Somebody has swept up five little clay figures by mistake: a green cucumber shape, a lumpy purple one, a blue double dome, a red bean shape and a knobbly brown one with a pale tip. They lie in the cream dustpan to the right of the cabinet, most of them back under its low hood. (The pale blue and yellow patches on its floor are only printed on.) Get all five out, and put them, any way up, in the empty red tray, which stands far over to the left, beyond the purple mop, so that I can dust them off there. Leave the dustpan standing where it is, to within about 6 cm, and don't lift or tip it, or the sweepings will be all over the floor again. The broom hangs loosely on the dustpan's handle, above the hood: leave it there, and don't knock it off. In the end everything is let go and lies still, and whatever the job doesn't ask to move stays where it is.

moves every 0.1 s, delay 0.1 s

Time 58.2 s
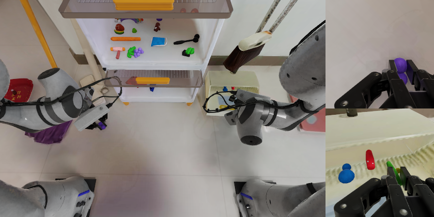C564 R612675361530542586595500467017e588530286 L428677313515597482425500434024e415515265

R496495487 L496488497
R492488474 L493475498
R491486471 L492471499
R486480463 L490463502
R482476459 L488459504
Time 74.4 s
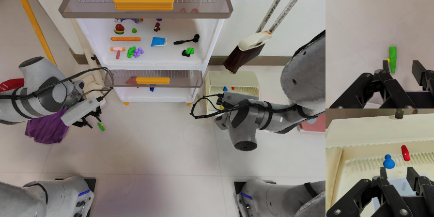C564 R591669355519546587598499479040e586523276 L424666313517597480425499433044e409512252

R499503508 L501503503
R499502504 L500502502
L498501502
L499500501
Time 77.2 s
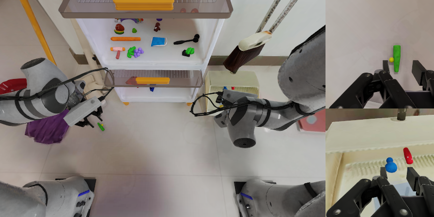C564 R591669358519546587598500479040e585524277 L425667314517597482427500431044e410512254

R503515522 L502520496
R503518521 L500521497
R503520520 L500520497
R504520519 L500519498
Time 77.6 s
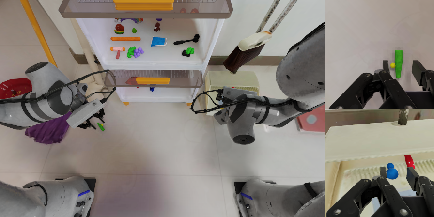C564 R592669362519544588598500479040e585525279 L426671313518597482427501431044e411513257

R504519517 L500517499
R504518516 L500515499
R504517516 L501515500
R503517516 L501514500
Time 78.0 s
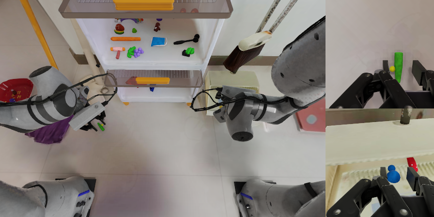C564 R592671365519544588598500479040e584527281 L426674312518597481427500431044e413514261

R503516513 L501512501
R503515510 L500509501
R502514508 L500507502
R502512507 L500506502
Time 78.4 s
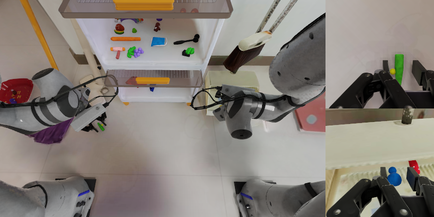C564 R593672367519544588598499479040e584529283 L426676312518597481427500431044e414515263

R502512506 L500505502
R502511506 L500505502
R502510506 L499505501
R500508504 L499504501
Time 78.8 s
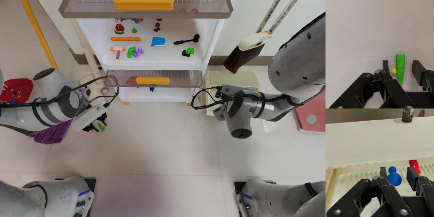C564 R593674368519545587598499479040e584530284 L427677312517597482427500432044e415515264

R499505502 L499502500
R497502500
R497500499
R498498499
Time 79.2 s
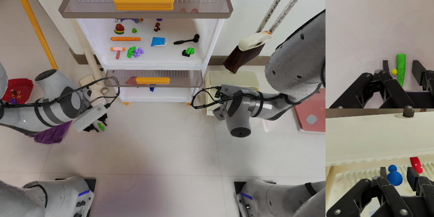C564 R593676369519546587598499479040e583531286 L427678312516597482427500432044e415515265

R500497499
R501497499
R501497499
R500497499
R500497499
R500497499
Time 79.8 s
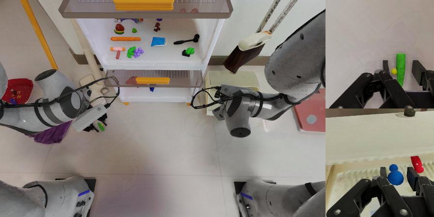C564 R593676369519546587598500479040e583531286 L426678312516597482427500432044e415515265

R500497499
R500497499
R500497499501500500460 L500500500500500500460
R500498499501500500460 L500500500500500500460
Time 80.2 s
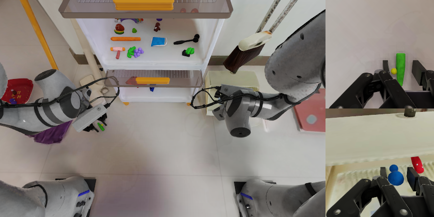C564 R593676369518546587598500479038e583531286 L426678312516597482427500432042e415515265

R500498499500500500464 L500500499500500500460
R501499498500500500474 L500501498499500501470
R501499498500500500476 L500502497499501501480
R501500498500500500476 L500502497499501501480
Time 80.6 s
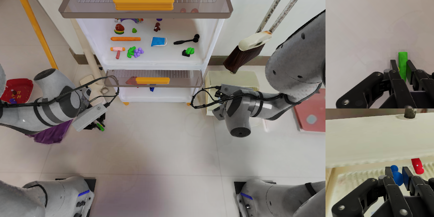C564 R593675369518546587598500479024e583531286 L426677313517597483427500431020e415515265

R500500499500500500476 L500502497499501501480
L500502497
L500502497
L500502497
L500502497
L500502497
L500502497
L500502497
L500502497
L500502497
L500502497
L500502497
L500502497
R498493488 L497489499
R495486474 L494477500
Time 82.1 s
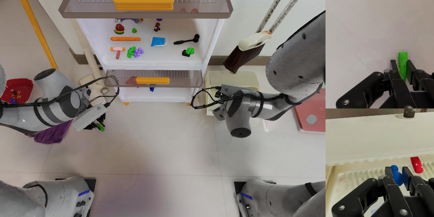C564 R593675368518546587598500479024e584530285 L426677313516597483427500432020e415515264

R493480464 L491466501
R490476456 L484459504
R488474453 L478457506
R487473452 L474458506
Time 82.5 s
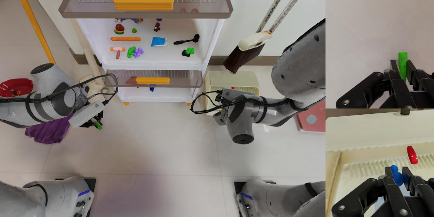C564 R591672360517547587598501480024e584527280 L424672314514597481426498433020e412513259

R484476452 L469466507
R482478453 L465474508
R481481454500501497490 L463481510
R477485456500502497490 L461486510
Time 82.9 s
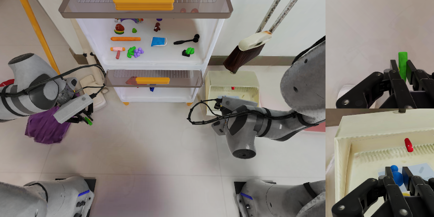C564 R585668346517547586598503479024e585521270 L415664316515597482427499431020e407512251

R475487458500502497490 L459490511
R472489460500502497490 L458492512
R469491463500501497490 L457494512
R467493465500501497490 L456496512499503499490
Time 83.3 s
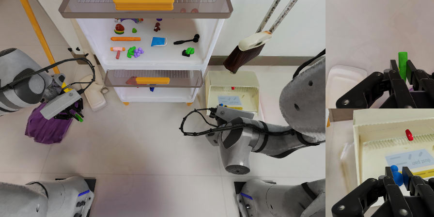C564 R577665334520548586597503476024e583518263 L404662320516597484428500430020e405512251

R465494468499501497490 L456498513498503499490
R462494471499500497490 L456498513498503499490
R460495474499499497490 L455498513498503500490
R457495478500499497490 L455498513498503500490
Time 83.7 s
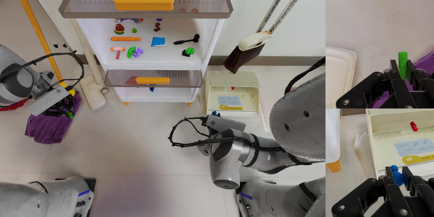C564 R567664323520549585597503475024e579517257 L393661324516597484428501430020e403512255

R453496482500495497490 L455498512498503500490
R450498485500492497490 L454498512498503500490
R450500487500490497490 L454498512498503500490
R450502489500490496490 L454498512498503499490
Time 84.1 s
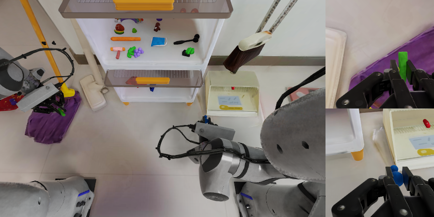C564 R554663318515548586598503481024e576517253 L381661327516597484428500431020e402514260

R449504490500490496490 L454498512498503499490
R447506491500490496490 L455498512498502499490
R446507493500490496490 L456497513498502499490
R446508495500490496490 L457497514498502498490
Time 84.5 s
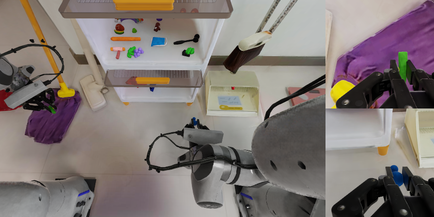C564 R539661315505547588600504492024e574517252 L369661331515598484427499431020e400516266

R445509497500490496490 L457497514498502498490
R444510498500489496490 L457498514
R443511499500489496490 L456498514
R443511499500489497490 L457498514
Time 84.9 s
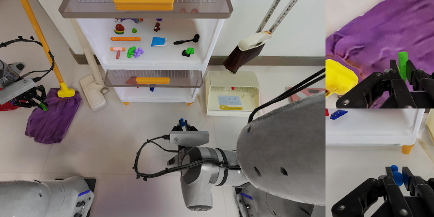C564 R525661314497547588600503502024e570519253 L357661334514597483427499432020e398519272

R442511499500489497490 L456498514
R442512499500489497490 L456498514
R442512499500489496490 L456498513
R442513498500489496490 L456498513
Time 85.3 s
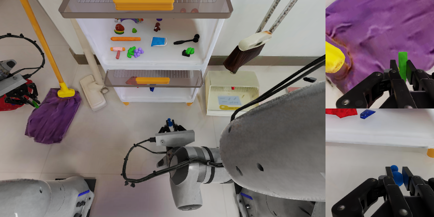C564 R510661314487546588599504513024e566522255 L345661338514597483427499432020e395522278

R441513498499488496490 L456497514
R441514497499488497490 L456497514
R441515497499488497490 L455497514
R441516496498489496490 L455497514
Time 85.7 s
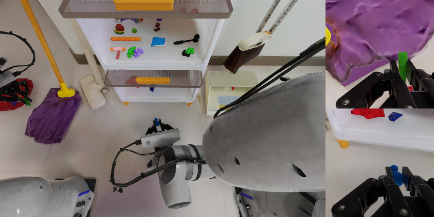C564 R495660314478544587597503523024e562524257 L334661342515597483427499432020e392527284

R441516496498489496490 L455497514
R441516496498489496490 L456497514
R440516496498488496490 L456497515499502498490
R441517496498488496490 L456497515499502498490
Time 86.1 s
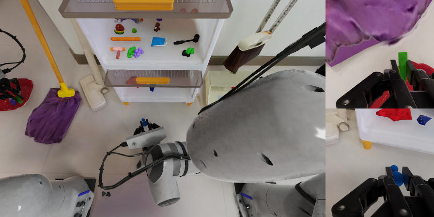C564 R480660314469544584594503533024e558528259 L322661345515597482427498432020e387532289

R441517496499488496490 L456498515500502498490
R441518496499488497490 L456498516500502498490
R441518495499488497490 L457498516500502498490
R440518495499488496490 L457499516500503498490
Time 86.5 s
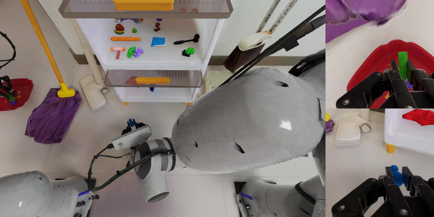C564 R465660314460543581590503543024e554532262 L310661349514597482427498432020e381538293

R440518496499488496490 L457501516500503498490
R440518496499488496490 L458502516499503498490
R440521497499488496490 L460510515499502498490
R441523497499488496490 L463516515500502498490
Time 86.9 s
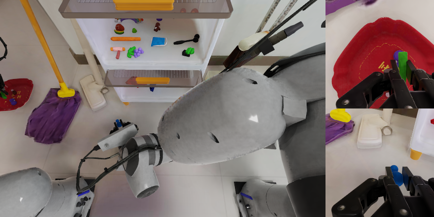C564 R450660313452543577585502552024e550537264 L298662352514597482427498432020e375546297

R444525497499488496490 L467520514500502498490
R456524497499490496490 L475516511500502498490
R465529497499493496490 L482516509500502498490
R472532497499495497490 L487514507500503498490
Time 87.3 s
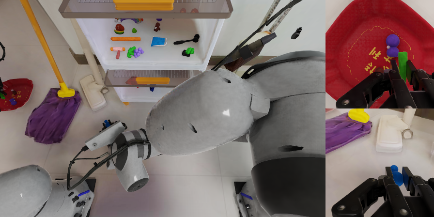C564 R437662313446543572580502559024e545542267 L290668355515597482427498432020e368556300

R475534497500497497490 L491512506500503498490
R478533496500497497490 L493510505500502498490
R480531497500497496490 L494507504
R482527498500497497490 L494505503
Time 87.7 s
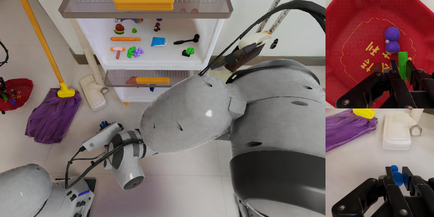C564 R432667313445544571580502560024e542548269 L288673356514597481426498432020e366561301

R484524498501498497490 L494503503
R485523498501498497490 L495503503
R486523497501498497490 L495503503
R487523498501498497490 L496503502
